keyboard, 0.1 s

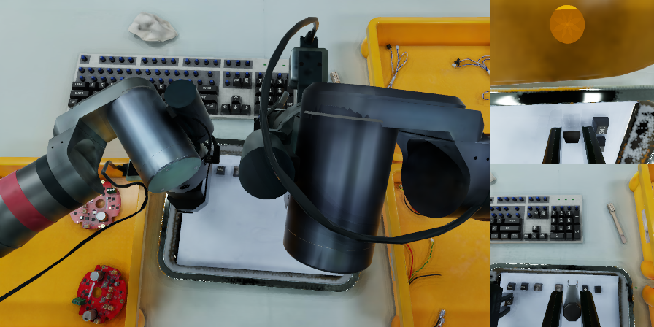R 69 433 180, 2 87 49, 100 0 -4, 14. L -87 579 133, 9 100 -1, 8 0 100, 16. Camera 604, -1 96 29, 100 1 0

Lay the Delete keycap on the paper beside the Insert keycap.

R> x14 L> z15
